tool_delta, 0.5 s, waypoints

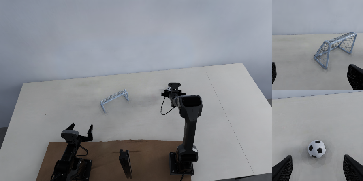R 251 989 676, 1 59 80, 100 0 -1, 68. L -307 870 355, 12 24 96, 99 -2 -12, 100. Camera 1050, 0 82 57, 100 1 0

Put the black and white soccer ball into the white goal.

R495497560500500499499
